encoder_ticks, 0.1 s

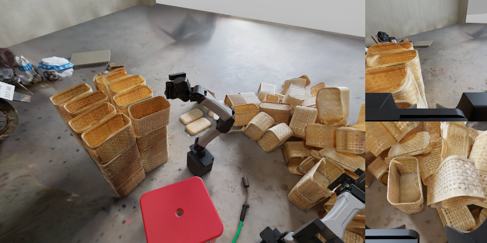R joints 1 72 71 -42 0 -1, 331 -327 417, 73 1 -69, 2 -100 1, 74. L joints 137 61 96 -53 44 20, -103 572 630, -4 98 -22, 99 0 -14, 36. Camera -490 -203 1273, 37 59 -72, 85 -53 0
2056,2866,2853,1567,2050,2038,74,3610,2737,3143,1445,2546,2281,36

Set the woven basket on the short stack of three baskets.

2056,2866,2853,1567,2050,2038,74,3506,2719,3154,1419,2425,2231,36
